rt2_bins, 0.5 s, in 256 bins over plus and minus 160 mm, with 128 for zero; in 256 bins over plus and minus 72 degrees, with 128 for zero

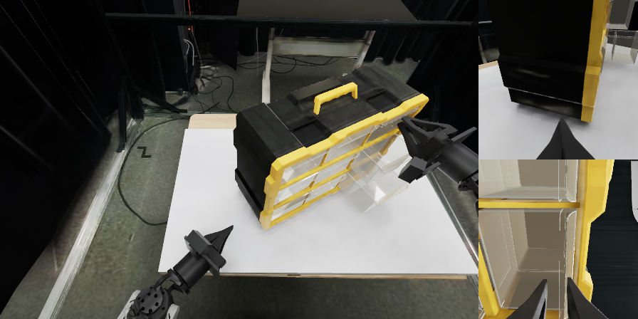R 519 -291 281, 89 46 0, 0 0 100, 17. L 358 87 93, 74 -67 -9, -67 -74 1, 0. Camera 159 59 640, 60 1 -80, 0 -100 -1

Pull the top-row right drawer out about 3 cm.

0 131 130 127 128 128 128 209 128 128 128 128 128 128 255
